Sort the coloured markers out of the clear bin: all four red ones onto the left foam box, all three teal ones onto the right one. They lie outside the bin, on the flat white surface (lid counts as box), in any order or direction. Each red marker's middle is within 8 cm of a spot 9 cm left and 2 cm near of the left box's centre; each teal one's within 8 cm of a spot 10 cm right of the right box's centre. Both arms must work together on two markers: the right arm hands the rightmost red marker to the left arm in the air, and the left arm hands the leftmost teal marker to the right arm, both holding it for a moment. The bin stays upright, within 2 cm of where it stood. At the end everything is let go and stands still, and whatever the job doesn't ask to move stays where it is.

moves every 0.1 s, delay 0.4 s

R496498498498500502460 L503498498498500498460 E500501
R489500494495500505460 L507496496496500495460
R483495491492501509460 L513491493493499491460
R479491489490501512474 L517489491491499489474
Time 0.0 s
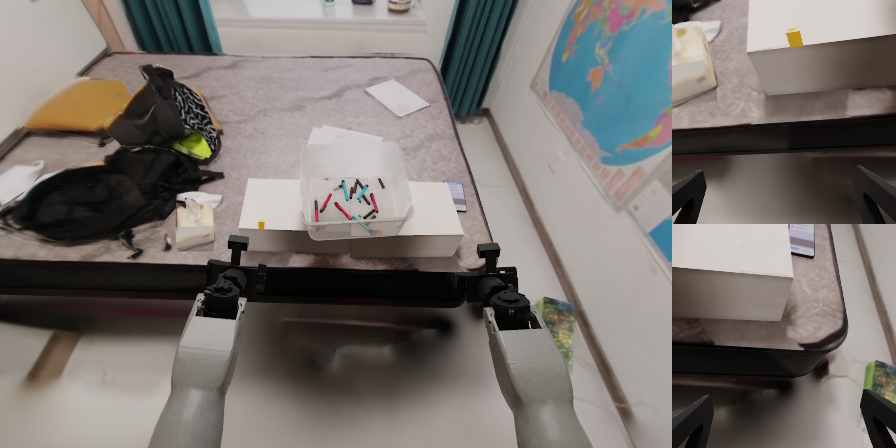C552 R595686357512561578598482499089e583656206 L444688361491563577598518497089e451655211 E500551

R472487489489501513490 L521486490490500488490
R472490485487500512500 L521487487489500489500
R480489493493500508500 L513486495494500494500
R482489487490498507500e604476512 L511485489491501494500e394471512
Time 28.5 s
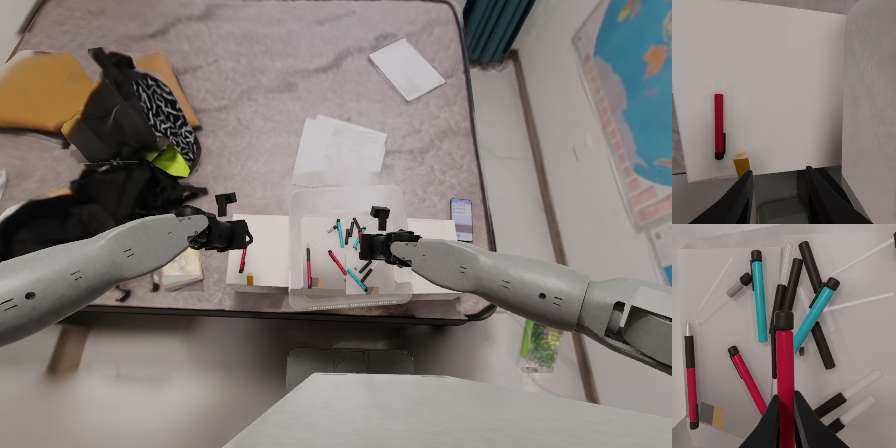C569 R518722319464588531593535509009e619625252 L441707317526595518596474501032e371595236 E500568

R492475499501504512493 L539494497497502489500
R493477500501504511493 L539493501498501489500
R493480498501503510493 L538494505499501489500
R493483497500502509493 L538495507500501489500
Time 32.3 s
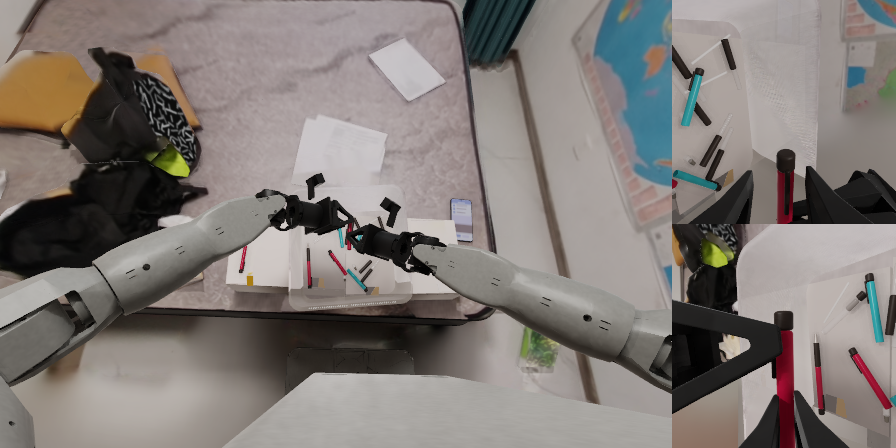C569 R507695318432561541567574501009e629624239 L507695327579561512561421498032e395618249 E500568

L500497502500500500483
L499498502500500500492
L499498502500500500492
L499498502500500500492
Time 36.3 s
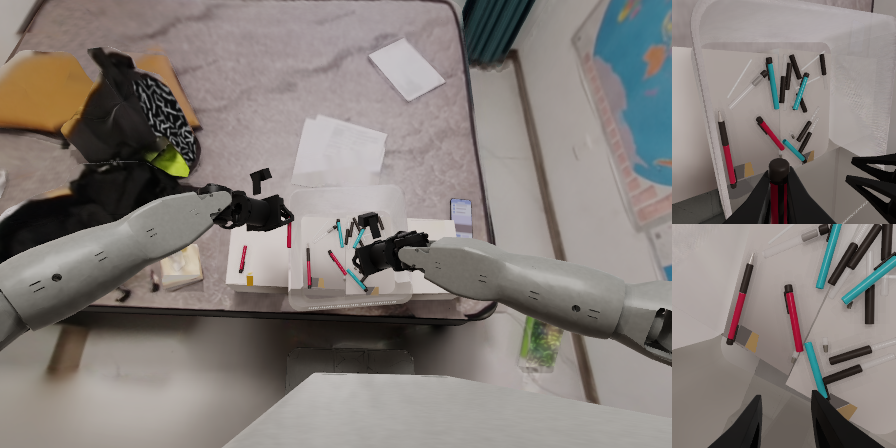C569 R514708305457589515585534541030e627620250 L471691326556581520582443498009e376601241 E500568

R500510499505491491500 L468521496499499513492
R497510498505491492500 L469523497499499513492
R496511500505491492500 L473526498498500512492
R497512499505491492500 L474528498498500512492
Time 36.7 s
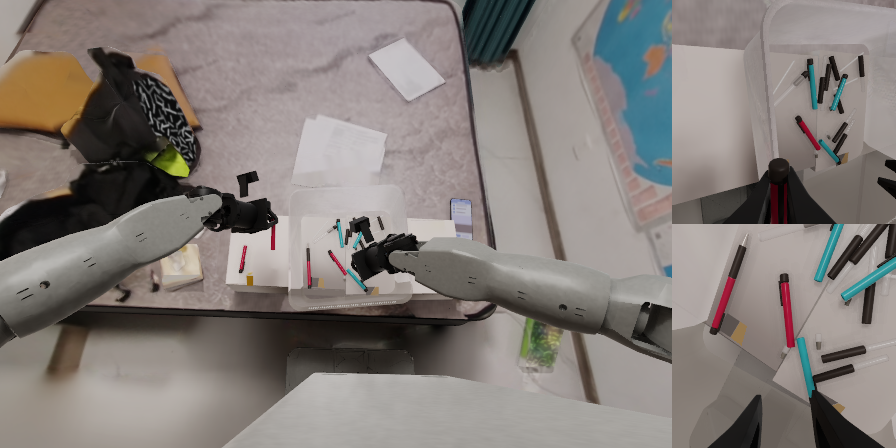C569 R513711304464592515583524550030e624621253 L460695326545587522589455498009e375600238 E500568

R498505502503495495500 L488517499499500507492
R497510502502497497500 L492518500499500506492
R499520503502498498500 L488525501498500509492
R500524504502498498500 L484532500497500511492
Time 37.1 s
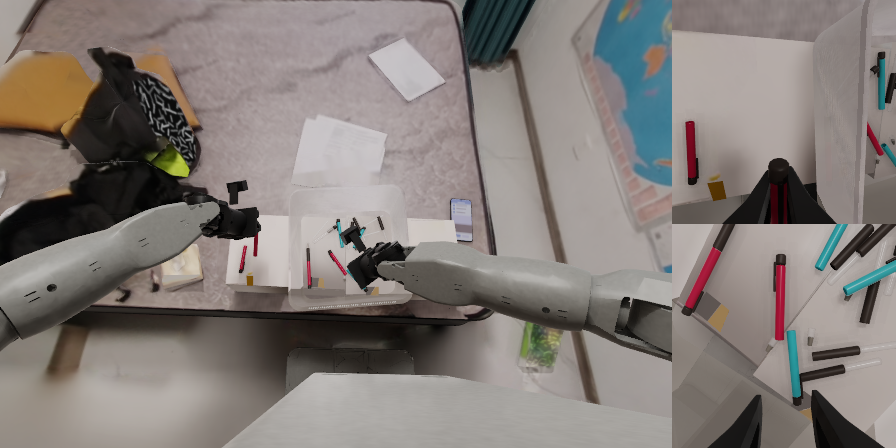C569 R513717302474595516578511562030e620622256 L447706324527594520596472500009e375601238 E500568

R498515499 L493521499498500506492
R497508501 L497516501499500505492e511511502
R498507501e495505493 L495515502499500505492
R499507501e495506492 L493518500498499505492
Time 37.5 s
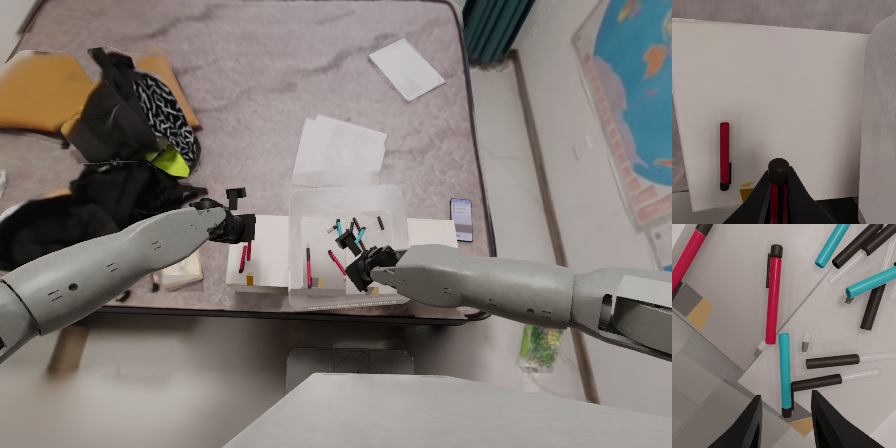C569 R513722302478596518576505565030e617623258 L442714324517597519598482501009e378604240 E500568

R500508496 L498517495497500504492
R499506498 L499514496498500503492
R499503499 L500508498
L498506499499500502492
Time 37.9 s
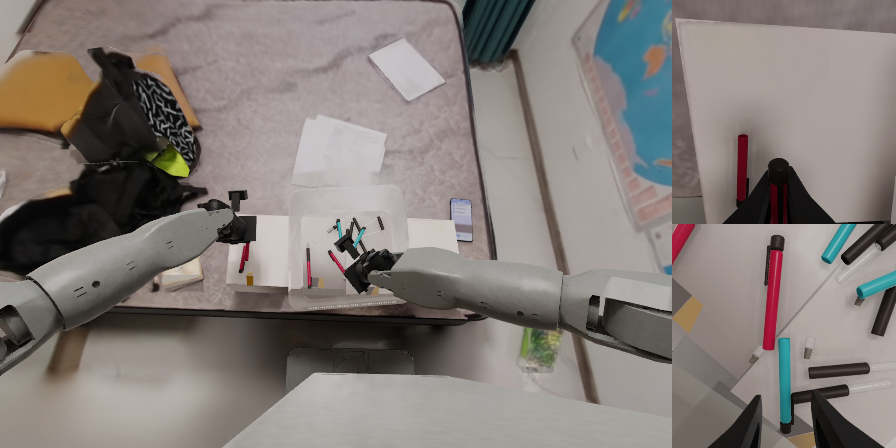C569 R513728303478596519575504566030e614625257 L438722326508598517600492501009e383609242 E500568

L497507498499500503492
L498508498499501503492
L500507499
L500507499499500502492
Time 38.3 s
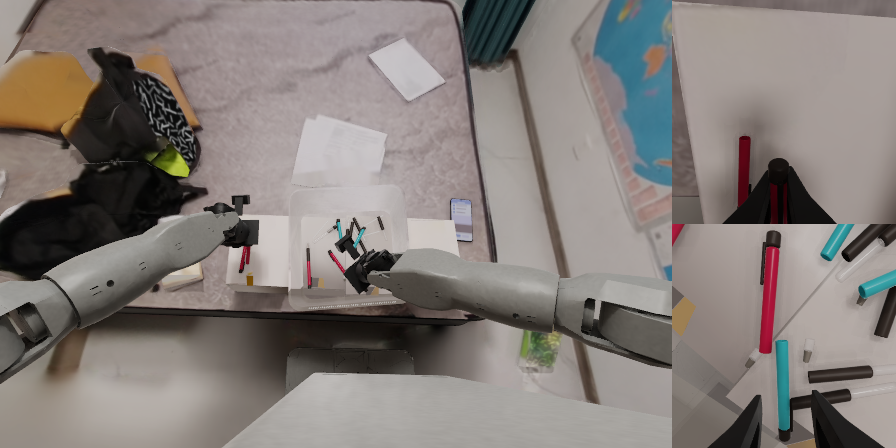C569 R513730303478596518575504566030e613627256 L437727325505599515600495502009e385611243 E500568

L499504500
hold
hold
hold
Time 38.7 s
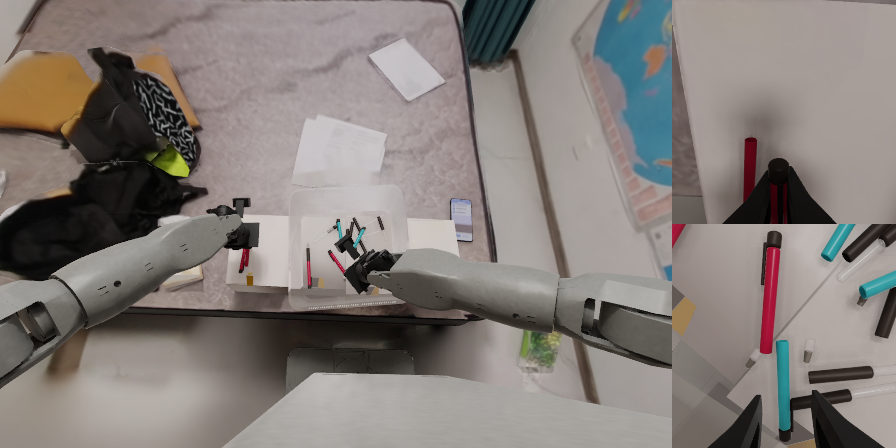C569 R513730303478596518575504566030e613627256 L436730324501599513600498502009e387613243 E500568

hold
hold
hold
hold
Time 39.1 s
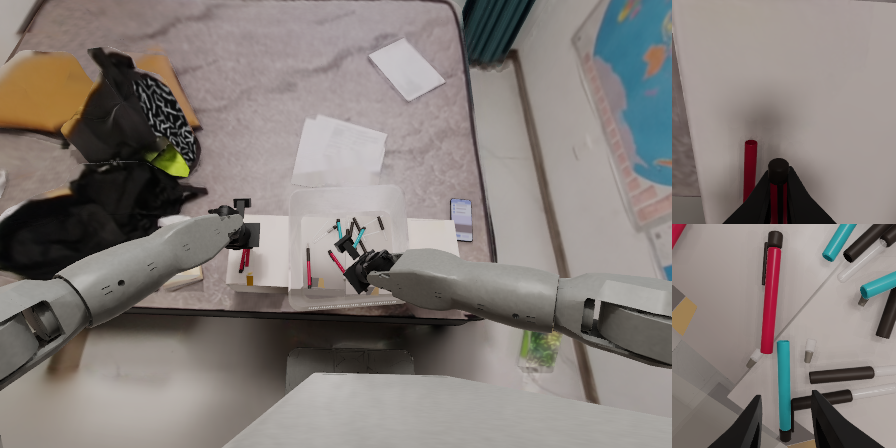C569 R513730303478596518575505566030e612627256 L436731324500599513600499502009e388614244 E500568

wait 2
R498505498 L500508499
R497511497500500499500 L500516499
R497516496 L501522498
R497517496 L502522499
R498515499e491507492 L502518500
R500512501e492507491 L501513500
R500510497 L501506500500500500515
R499507500 L500501500500500500515
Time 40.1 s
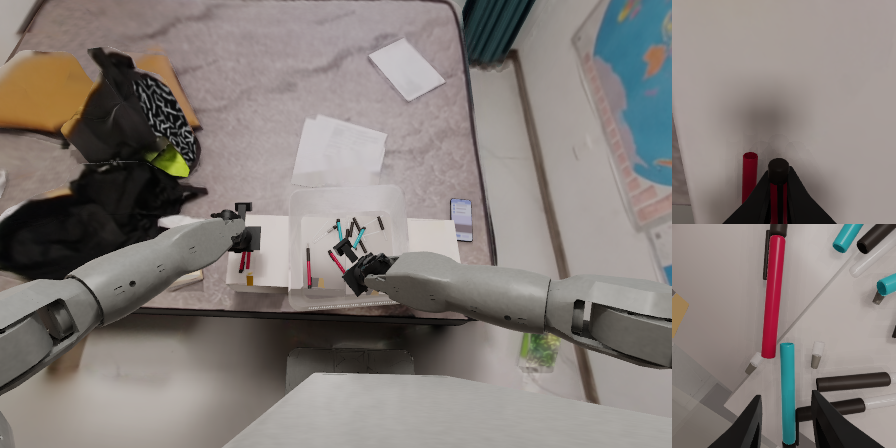C569 R513734302479596518575504566030e610628256 L435736324500599513600500502009e390616244 E500568

R499504502501500500471 L500500500500500500513
R500502504501500500471 L497500499
R503501506502500499485 L499491499501500500500
R505501506502501499493 L501482500502499500500
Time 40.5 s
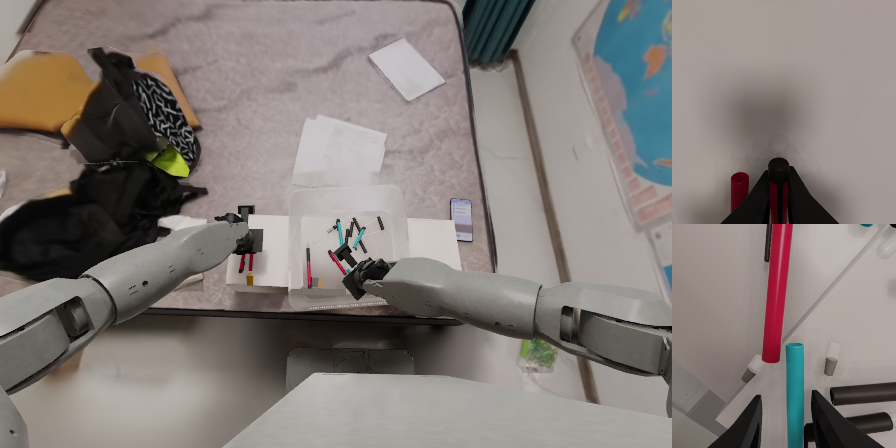C569 R512741300479596517575504567030e607631253 L436742324501599512600499501015e394618245 E500568

R508494507502502499493e505500494 L507471500504499498500
R509487507502503499493e509498493 L506464502505498498500
R507486501500503499493 L504468500503499498500
R510472501499505500493 L510461500504498498500
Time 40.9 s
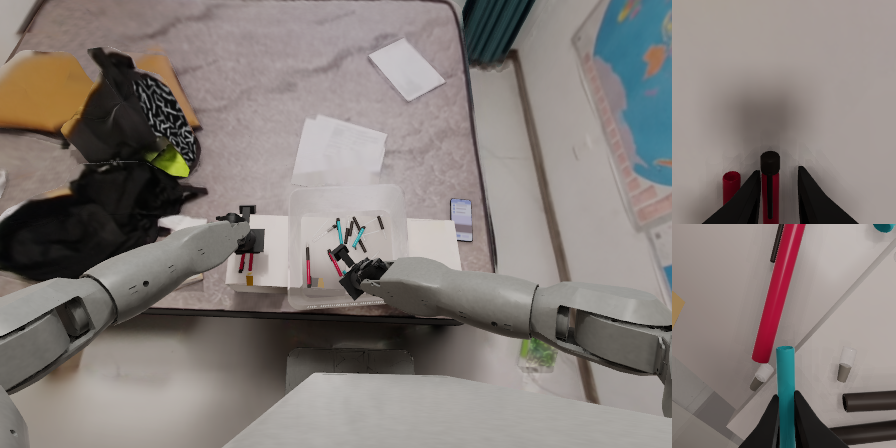C569 R510741300478596517574506567009e606631253 L438740324501599513600499501023e393618245 E500568

R514458506500507499493 L517451501506498497500
R519448508501509500493 L528446503507498496500
R524447507501510500493 L530449505507497497500e493495490
R526457504500509500493 L533463504505498498500e502504494
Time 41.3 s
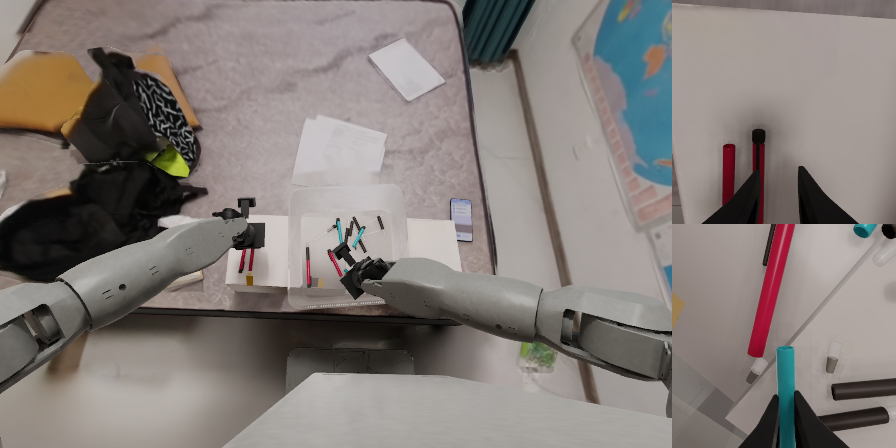C569 R512737301479596519576504565009e609631251 L441728325502598519600497503023e387613242 E500568

R526468503499507499493 L537478499503499498500
R525471505499507499493e523483500 L539485497502499498500
R517480503500504499493e517485505 L528488500
R521481509501504500493 L528492503501500499500
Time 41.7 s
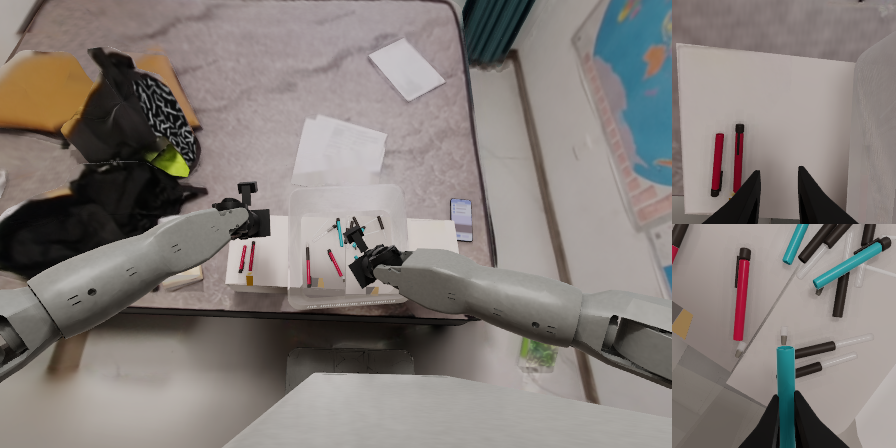C569 R517720304482596523583503556009e618628248 L448709328504596528600495506023e382609239 E500568

R528478515502506500493 L531494506502499500500
R533478512501508499493 L539494507502498500500
R526484510501506499493 L533495505
R526492509500504499493e516483502 L532498506
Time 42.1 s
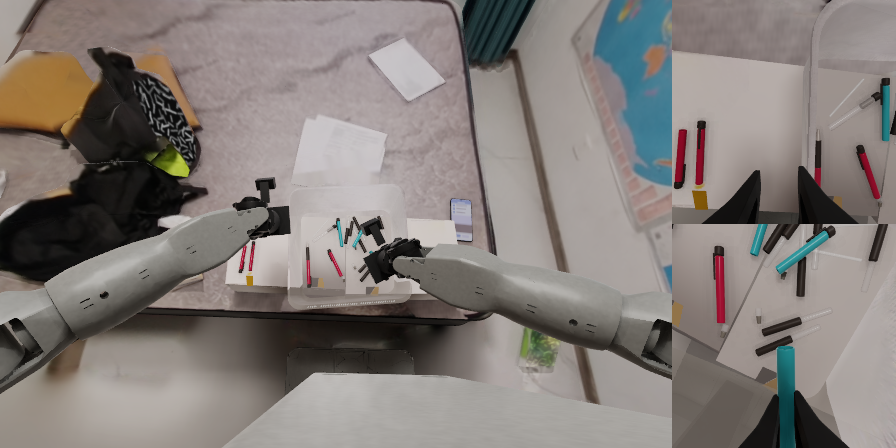C569 R526709304484596522588504548009e626623247 L461702328505595531599492507023e385613240 E500568

R530494510500505500493e519481502 L531503507500499501500e522510516
R536492513500506500493 L535505508500498503500e522501532
R526492512501505499493 L533499507
R529497514501505499493 L530499512501499501500
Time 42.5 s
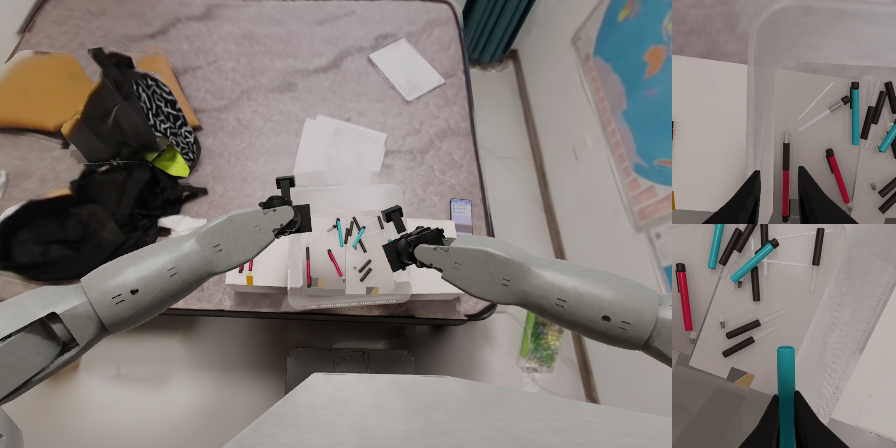C569 R538703310488596525592501540009e634617245 L474702329504594533599493509023e394619244 E500568

R531503512500506500493 L528504517501498504500
R535506513500507500493 L530510517500497506500e530466575
R526504509500505499493 L527507517500498505500e529471563
R527509509500506499493 L534513517499498506500e542475565
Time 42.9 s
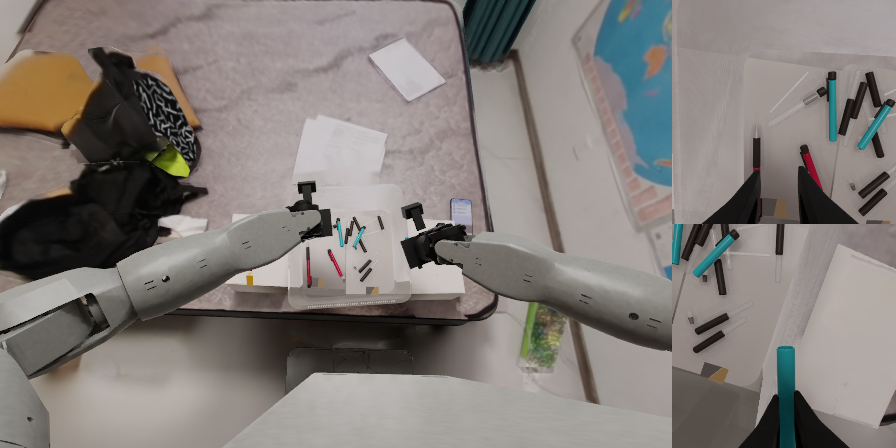C569 R549702312490596525594501534009e640612244 L485706328501595531599495510023e400620253 E500568

R527515509500507500493 L536519518498497507500e552479563
R532520509500508499493 L535524519498497508500e561485557
R522513506500505499493 L529516518499498506500e549490540
R518515506500505499493 L522516515500499503500e536504517
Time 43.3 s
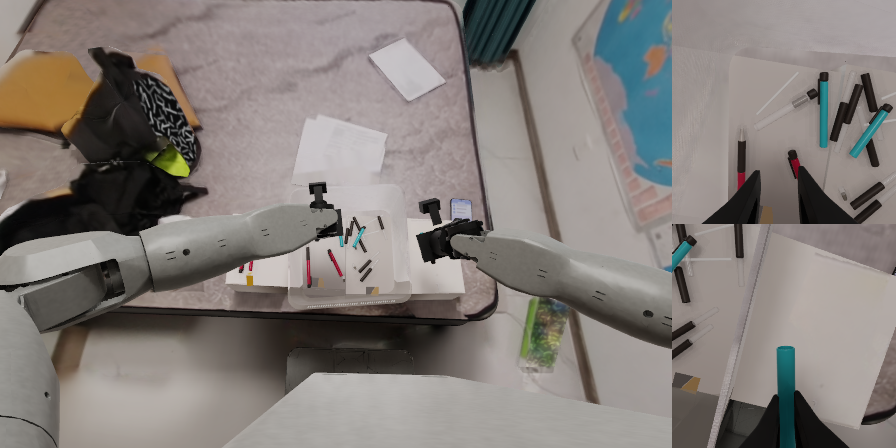C569 R558705316491596526596501528009e643610243 L491711329497596529599500512023e406614267 E500568

R520521508500507500493 L514518510
R523525508500507499493 L503525500
R518518504500505499493 L496524491e507523479
R509515503500504500493 L500515493e505524476
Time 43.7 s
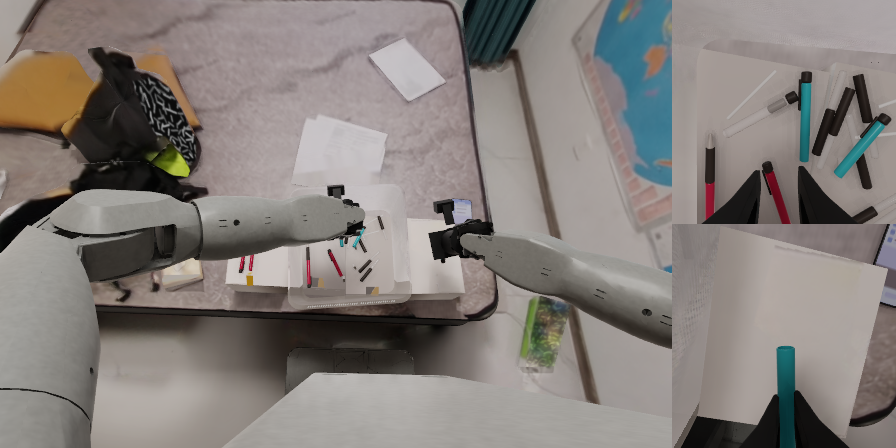C569 R567712318494596526598501520009e644610241 L500719332488596525599509515023e420611281 E500568

R505515504500504501493 L502512493
R506515504500504500493 L499514491
R508512503500503500493 L500508496
R506509503500503500493 L503504499e504508491
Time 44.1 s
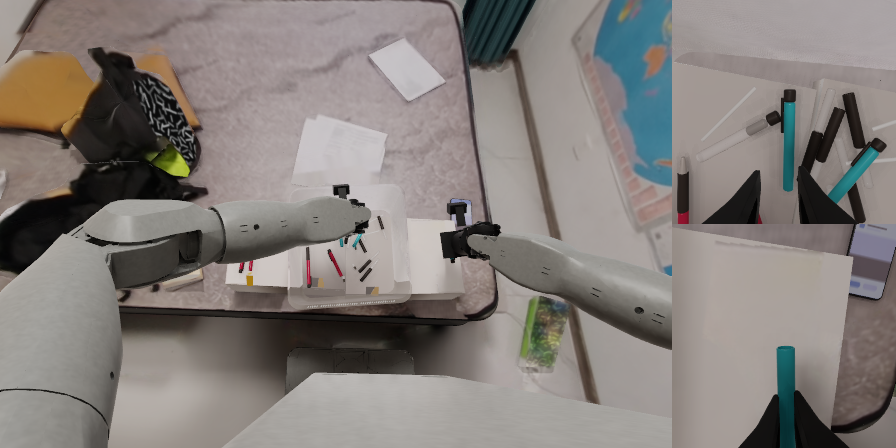C569 R577720320498596527599498512009e643611240 L502726335487596527598509515023e427615280 E500568

R504505503 L503501499e503508491
R502503502 L502503495
R502503503501501500493 L501503494
R503504503 L501500497
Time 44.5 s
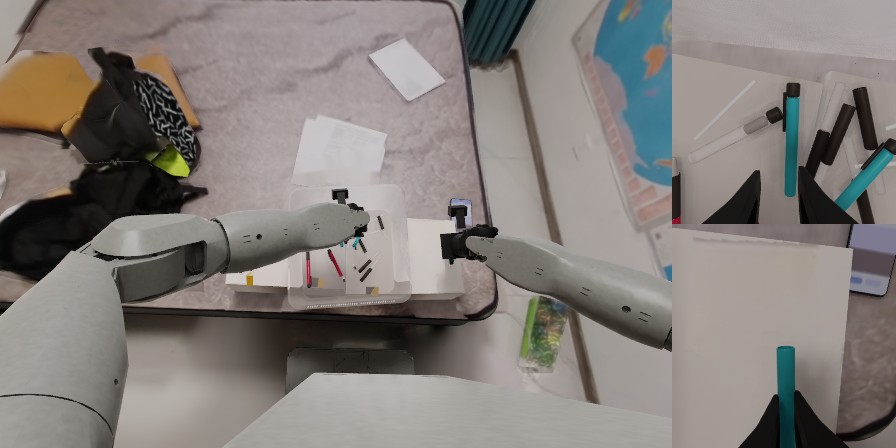C569 R579726321498596527600500508009e641613240 L501730334487596526598509516023e428620276 E500568

R503505502500502500493 L501499499
R502505502e495505496 L501498499
R501503501e496504496 L501499499
hold
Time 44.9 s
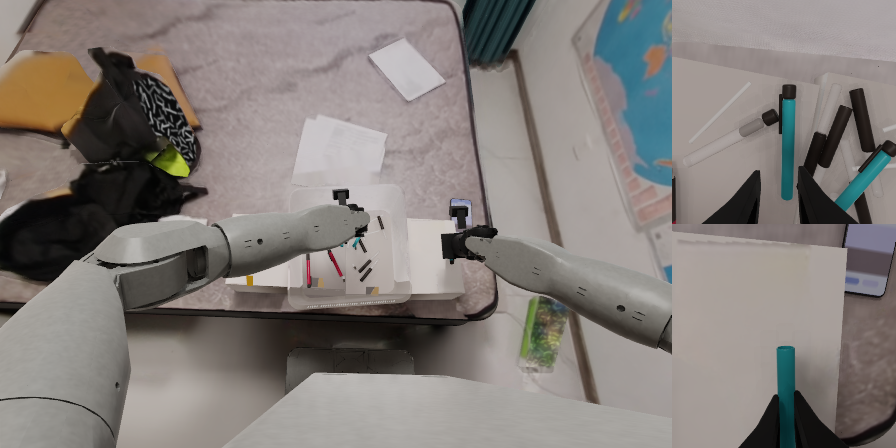C569 R581729322499596527600499506009e640614241 L502731334488596526598508515023e428622273 E500568

hold
hold
hold
hold
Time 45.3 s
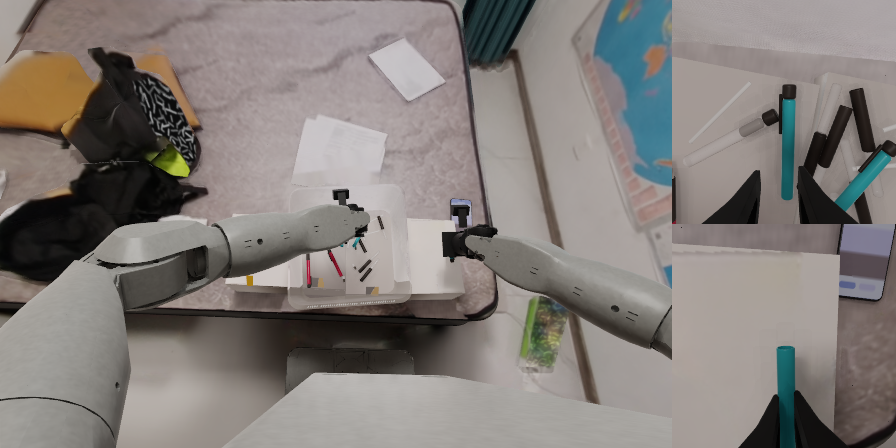C569 R582730324500596528600499504009e638616240 L502731334488596526598508515023e428622273 E500568

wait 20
R500507500 L500504501500500501500
R500516500500501500493 L500510503
R500522500 L501515502
R498523498 L501517499
R499518498 L500515498
R500513500 L500513498e510509491
R500506502501501500516 L500509500e508508491
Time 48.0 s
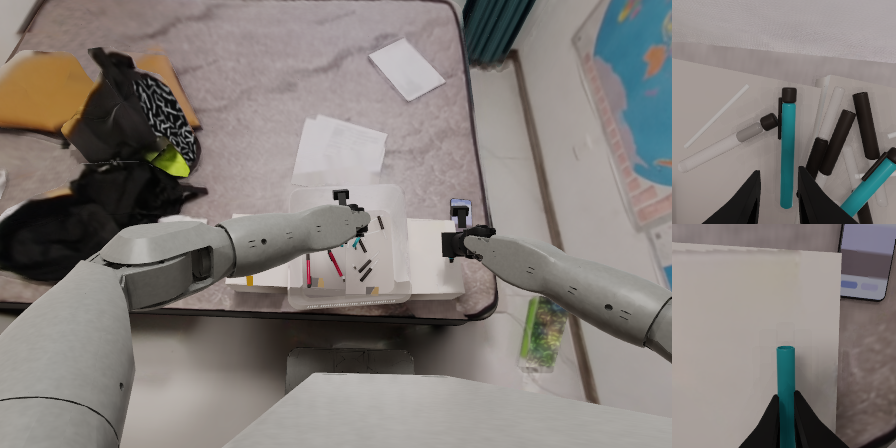C569 R582733324500596528600500503009e637617240 L502732335487596526598509516023e430623273 E500568

R500501502501501500516 L500509498
R500499500501500500513 L501505498
L503501501
R499490500500500501500 L503500501500501501477
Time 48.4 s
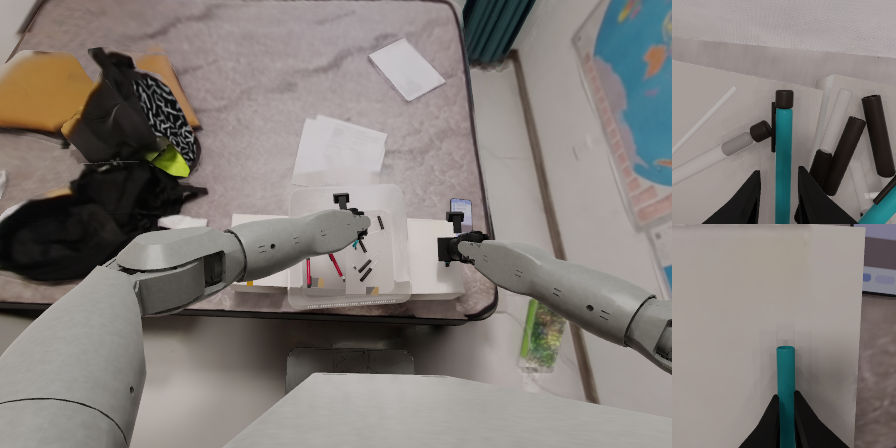C569 R582741323499596528600500503010e633621241 L502739335487596526598509516023e434625271 E500568

R497481500499500503500 L502500502500501500478
R494470500499500505500 L500500502501501500491
R499463502499501505500e518487490 L499500501501500500492
R503467503500501503500e516489490 L499500501500500500492
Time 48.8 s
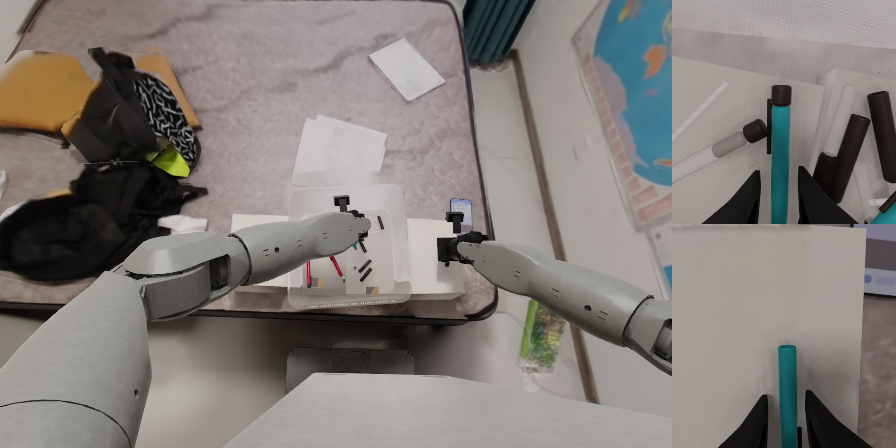C569 R581741324499596528600500502023e633621241 L502741334487596525598510516016e436627270 E500568

R499470499499500504510 L500497500501501498492
R494470493498500506510 L500494499501501496492
R493464497498500507506 L500491498501501495492
R498475499499500503500 L494494499e489499494
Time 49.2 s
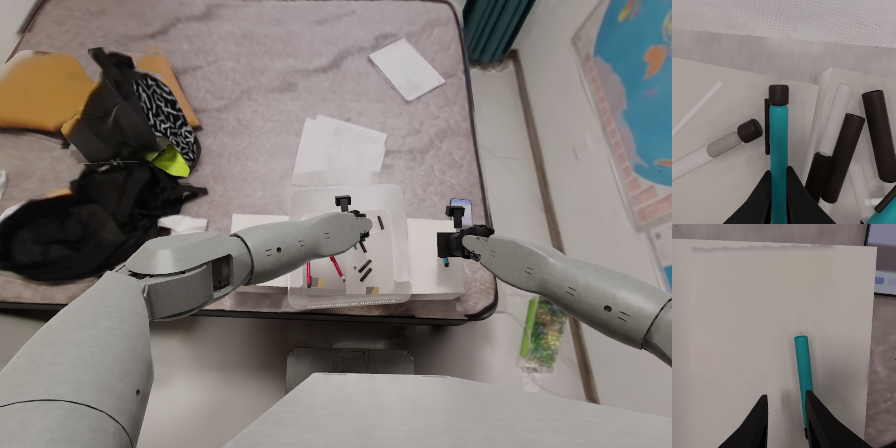C569 R577730325492596528600507502023e637617239 L503741334486596525598510515009e437627270 E500568

R498475503500500504500 L494491500501500496492e483498493
R490469503499500506500 L498487495501501493492
R484462501498500509500 L498484492501502491492
R492472505500500505500e505494495 L493490496501500495492
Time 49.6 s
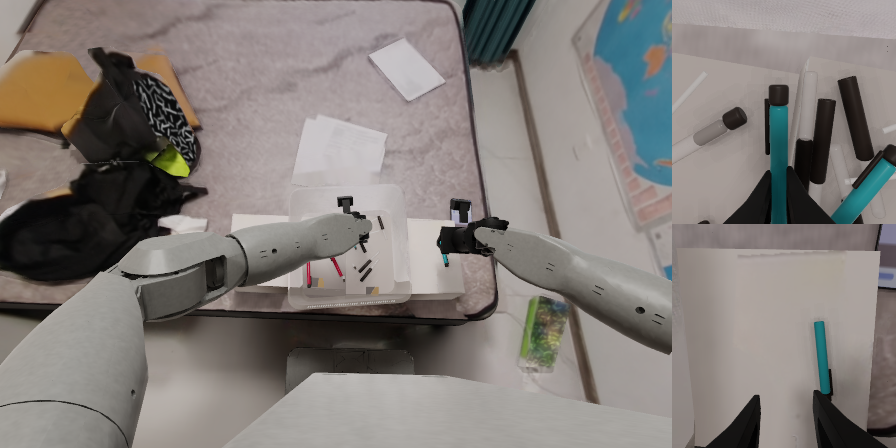C569 R574719322484596525599516503032e643613237 L505739334492596526599505514009e434627270 E500568

R485470505500500508500e504496496 L493483496502500491492
R471465499497500513500 L498474492502502486492
R461469494496499515500 L500471489502503485492
R465476500498499513500 L491478492501501489492
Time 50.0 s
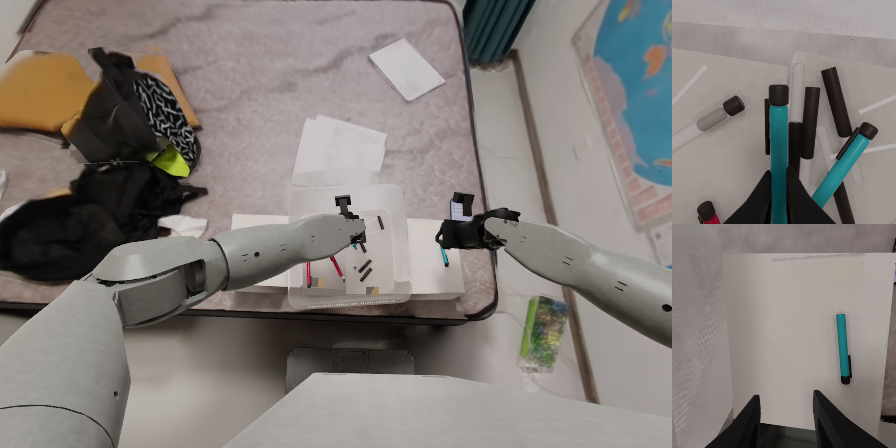C569 R569708323476594523597525502032e646610236 L506734332502596528599495511009e426626267 E500568

R467480501498500512500 L492480492501501489492
R479486503499500507500 L497487495501500493492
R476491502499500507500 L497487495501500493492
R468490502499499510500 L500482494501501491492
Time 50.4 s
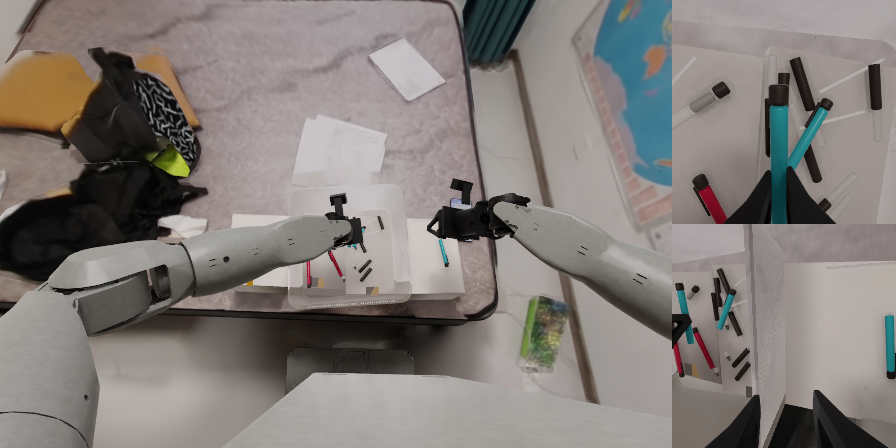C569 R561697323462590521592538501032e647608235 L508726329519594530597478508009e416623264 E500568

R460490501498499513500 L502477491500502488492
R474493502499500508500 L493487496500501494492
R477496502499500507500 L492488496500500494492
R469497502498500510500 L498483493501501491492
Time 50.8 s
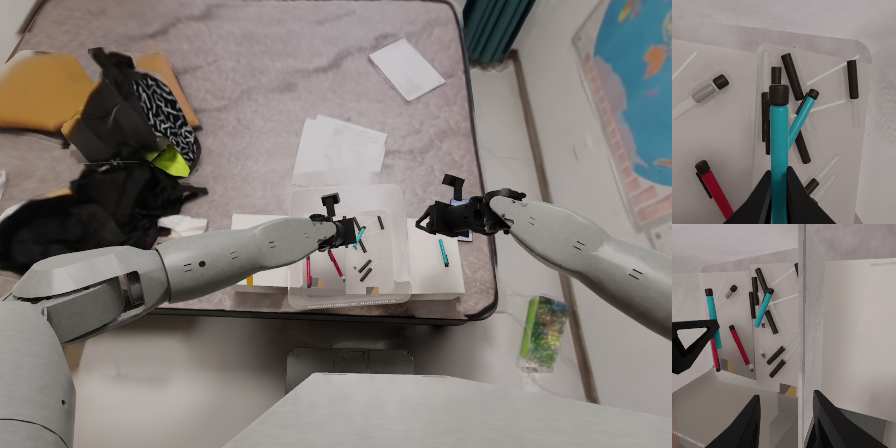C569 R550692324450585519586551500032e645611237 L507719327532590530593464506009e407620261 E500568

R463498503498500512500 L502478491501502488492e483494484
R474498501499499508500 L496487495500501494492e488497488
R475499499499499507500 L494488493499501493492
R476499500499499507500 L498484491500502491492
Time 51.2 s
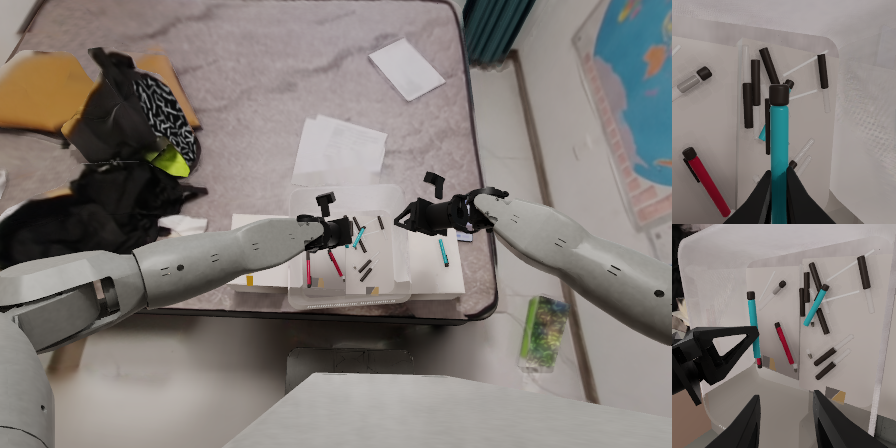C569 R537689324438577517578563500032e640615239 L507712325544585530588453504009e401617258 E500568

R477500501499500506500 L498482493501501491492
R483500501499500505500 L495488496500500494492
R485499500499499504500 L497488496500500494492
R489499500500500503500 L499488495500501494492
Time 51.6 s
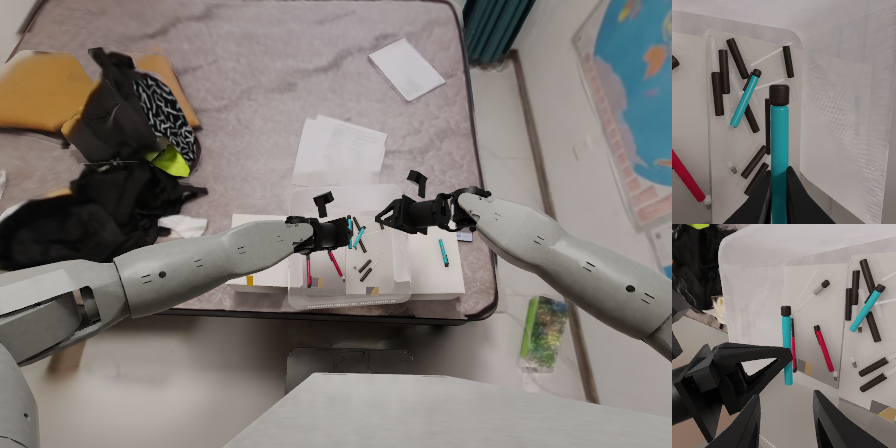C569 R526688325429569515570572500032e635619240 L509707322554579529582443502009e397616254 E500568

R493499501500500502500 L499489496500501495492
R494499500e499497506 L497491497500500496492
R495500501500500502500e499497506 L498491498500500496492
R497498503 L498491498499500496492
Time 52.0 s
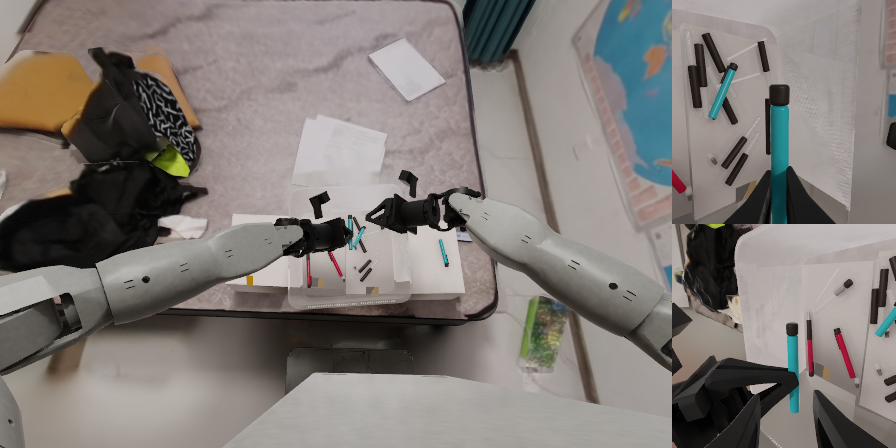C569 R520688326424563514564577499032e631622241 L509700320564571528574433499009e392614251 E500568

R501498504 L498492498499501496492
R501497504 L499492498500501496492
R501497504 L498495499e497500494
R500497504 L497497500
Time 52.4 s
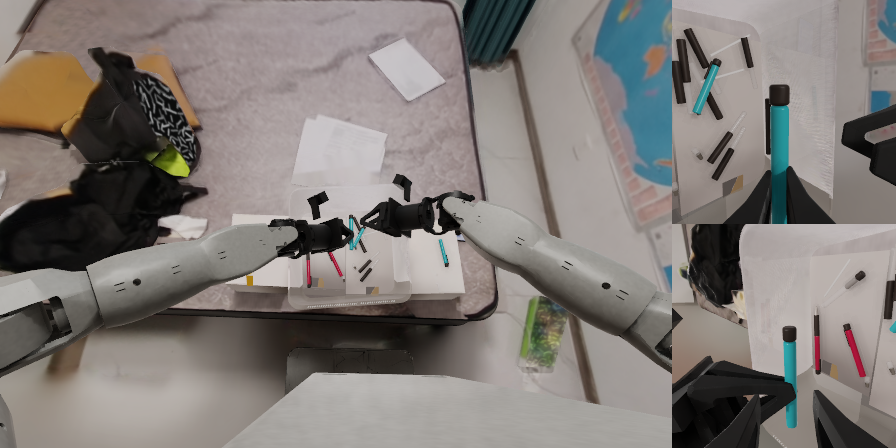C569 R517690324422562513562578499032e630622242 L509697318569567528570429499009e390613250 E500568

R501497504 L498500498
R501497503 L498500498
R500498501 L498499499
L498499500
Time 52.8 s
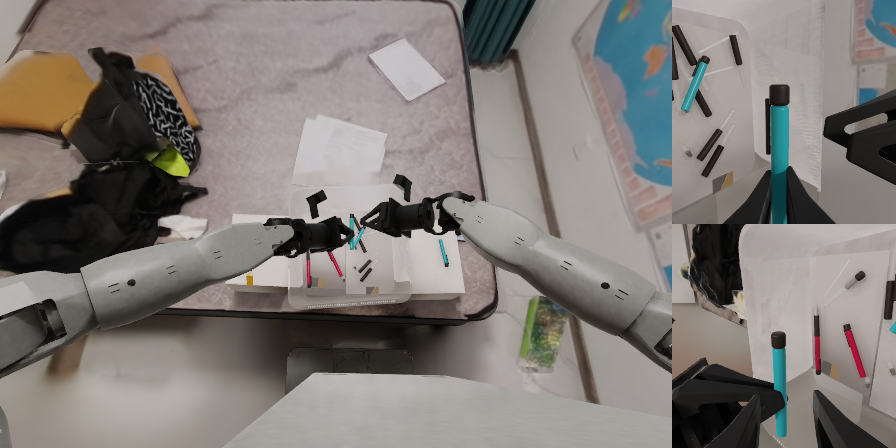C569 R517690324422561513562579499032e630622242 L509695318572564527567426499009e389612249 E500568

hold
hold
hold
R495502501
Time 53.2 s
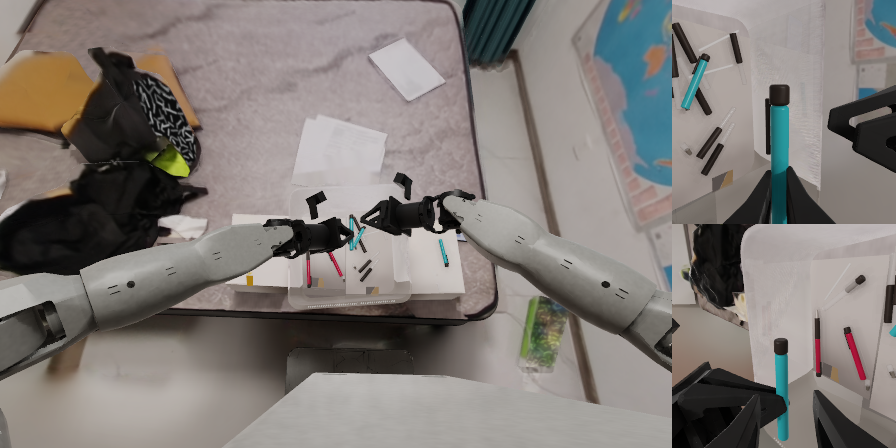C569 R517689325422561513562579499032e630622243 L509695318572564527567425499009e389613248 E500568

R489505502
R484507504
R484507504
R487506503
R490506501
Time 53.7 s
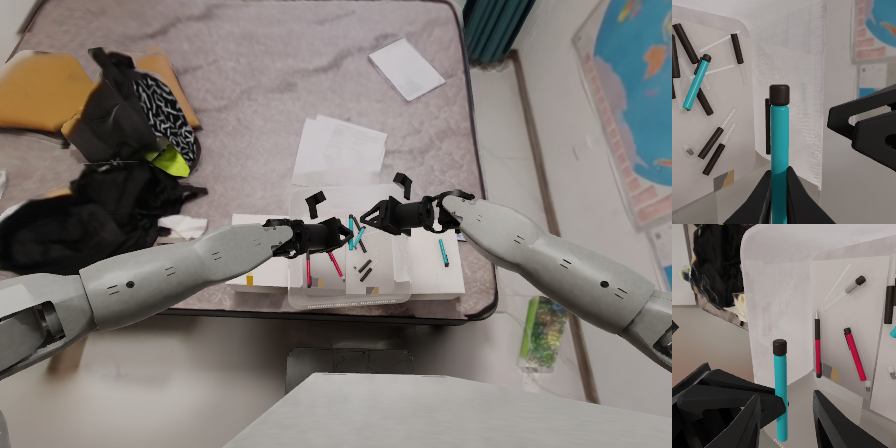C569 R517690325422561514562579499032e630622243 L509695318572564527567425499009e389613248 E500568

R492505501
R493504501
R494503502
R494503501
